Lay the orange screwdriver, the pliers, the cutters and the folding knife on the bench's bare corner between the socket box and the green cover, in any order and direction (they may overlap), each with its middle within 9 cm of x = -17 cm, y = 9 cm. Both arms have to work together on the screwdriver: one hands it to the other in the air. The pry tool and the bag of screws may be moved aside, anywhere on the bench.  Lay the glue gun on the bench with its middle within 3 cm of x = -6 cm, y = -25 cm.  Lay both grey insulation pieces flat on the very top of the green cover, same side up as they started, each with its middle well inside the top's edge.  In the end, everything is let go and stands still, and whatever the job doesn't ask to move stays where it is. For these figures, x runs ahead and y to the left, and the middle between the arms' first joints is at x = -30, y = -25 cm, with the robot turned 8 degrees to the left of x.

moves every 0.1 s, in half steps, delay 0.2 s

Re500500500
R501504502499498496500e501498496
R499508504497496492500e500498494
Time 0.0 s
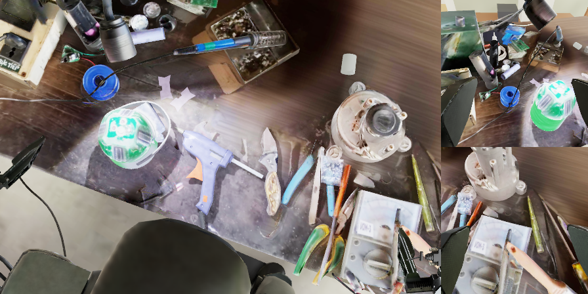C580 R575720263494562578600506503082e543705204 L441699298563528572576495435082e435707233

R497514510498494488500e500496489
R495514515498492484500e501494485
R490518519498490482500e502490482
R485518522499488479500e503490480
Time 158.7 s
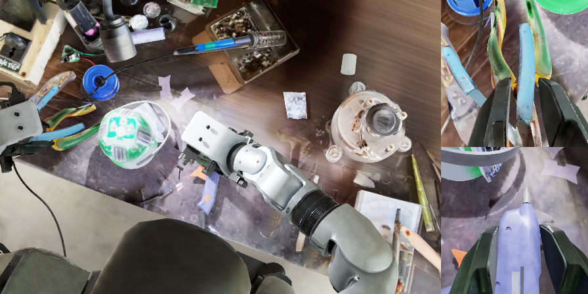C580 R496751298447577536557500582033e546692252 L437750300559579515527498404023e418691253

R520484497499524504490 L502486506
R528484496499528504490 L502484506503502497500
R527484497501530504490 L504482505
R527484497501530504490 L504480505
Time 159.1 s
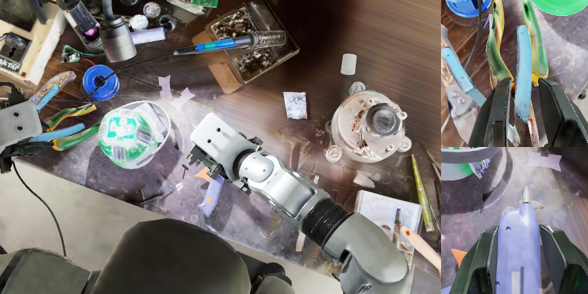C580 R500749297452577543567501574033e549692249 L437749300559579515527498404023e417690253

R525486498501528504490 L504480505
R527486499501528502490 L506480506501502496500
R527488499501530502490 L506480504
R528490496501530502490 L506480504
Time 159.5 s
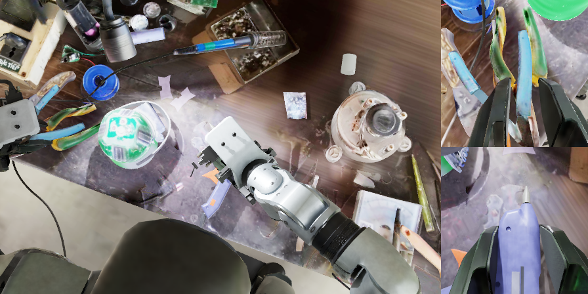C580 R505748296460576551579500561033e552693244 L438747301560579515526498403023e417689252

R528490496501530504490 L506478504502502495500
R531490498501530504490 L508476506502502493500
R529490498501528504490 L508476506502502493500
R529492498501528504490 L508476504502504495500
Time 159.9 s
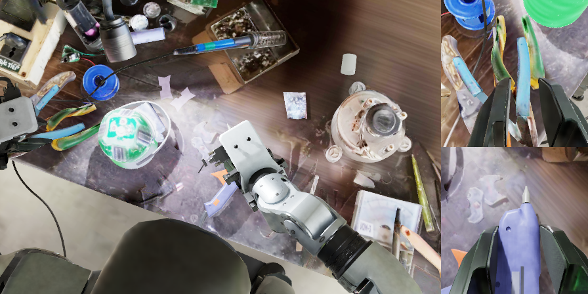C580 R511748295470577557589500546033e554695240 L438744301562577514525497403023e416687252

R529492498501530502490 L508474504502504495500
R529492498501530504490 L508474504502504493500
R529494498501528504490 L508474506500502494500
R528496496501528504490 L508474506500502494500
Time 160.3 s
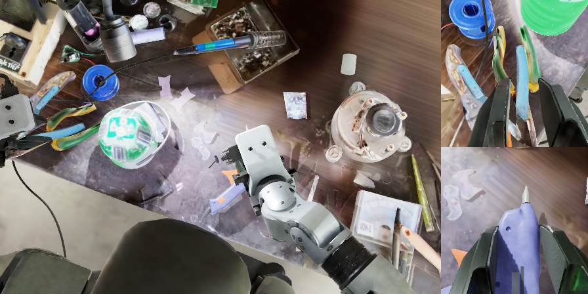C580 R517748295481577561596500529033e554696236 L439740301564576513523497403023e415686252

R527496499503526501490 L508476506500502494500
R519494500503518501490 L508482504502502495500
R517496500503516501490 L506482504502502495500
R515498499501516504490 L506482504
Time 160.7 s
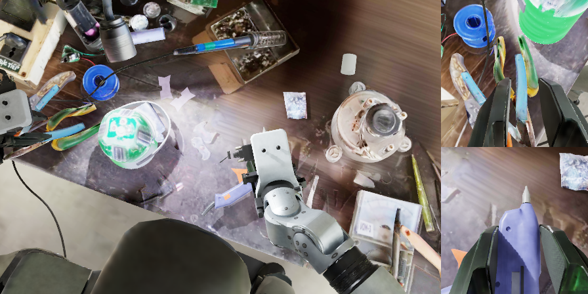C580 R522749294491577564599500515033e554698233 L440737301566574512522495403023e415685253

R518502496501518504490 L506482504501502496500
R516502497501518504490 L505482502
R514502497501516502490 L505484502501502496500
R511500500501512502490 L505486502
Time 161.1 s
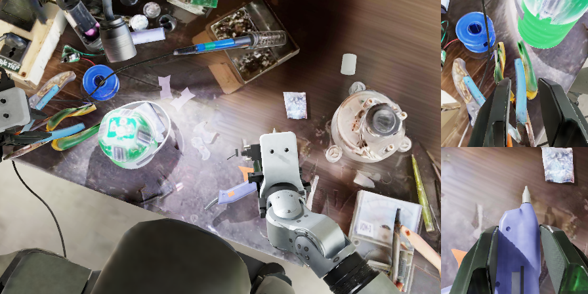C580 R525749293497576565600500505033e554699231 L440735301567573511521495402023e415684253

R506502500501508502490 L506486504502502495500
R504504499501506502490 L506484504
R502506499 L506482504502504495500
R502506499501504502490 L506482504502504495500
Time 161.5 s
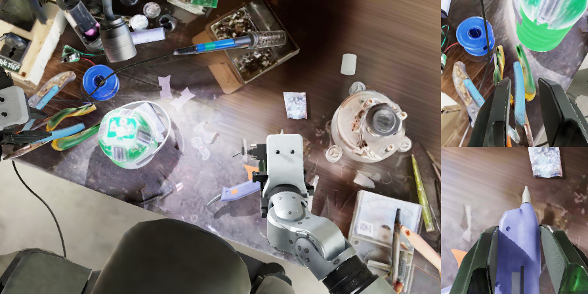C580 R526750293500576565600500500033e554699230 L441734301568572510521494402023e415684253

R502506499 L506484504
R502504499501504502490 L504484505
R500502500 L506484504501502496500
R498502501 L506484504
